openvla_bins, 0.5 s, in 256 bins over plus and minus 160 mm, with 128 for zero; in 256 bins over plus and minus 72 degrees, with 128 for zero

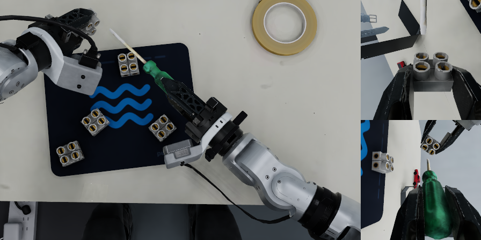R -19 -51 633, -73 -67 15, 2 -25 -97, 23. L -148 -146 646, 45 -51 73, -43 59 68, 36. Camera 728, 4 -14 -99

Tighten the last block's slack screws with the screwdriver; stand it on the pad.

128 128 128 128 128 128 0 128 128 128 128 128 128 0
